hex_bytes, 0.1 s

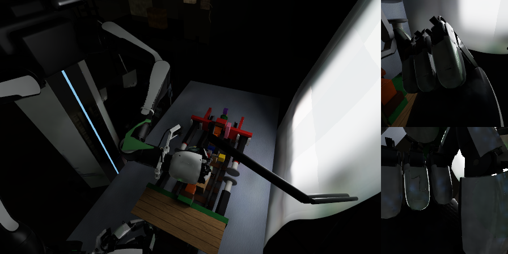R -134 575 149, 41 2 91, -88 -23 41, 0, tips 39 81 64, 39 57 67, 23 74 8, 39 72 -5, 53 72 -17. L 34 532 322, 35 92 18, 85 -23 -48, 47, tips 28 -109 74, 30 -36 77, 20 -74 9, 32 -73 -5, 47 -73 -20. Camera 679, 0 73 68, 100 0 0

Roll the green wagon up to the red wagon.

80B7FD848800800800FFF800800800800800800800800800800800800800800800800800800800800800FFF800800800800800800800800800800800800800800800
